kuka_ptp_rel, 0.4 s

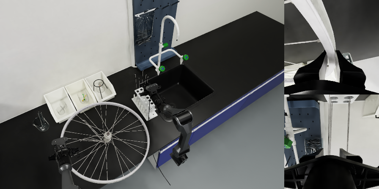R joints -7 100 -49 0 -44 -1, 486 -378 217, 99 -15 1, 15 99 0, 41. L joints -5 87 -58 15 35 -6, 377 304 133, 61 7 -79, 13 97 19, 14. Camera -236 142 1235, 51 -34 -79, -56 -83 0

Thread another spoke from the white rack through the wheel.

R: PTP_REL {A1 -0.11, A2 0.03, A3 -0.04, A4 0.14, A5 0.04, A6 -0.07}
R: GRIP(29.0)
L: GRIP(9.1)
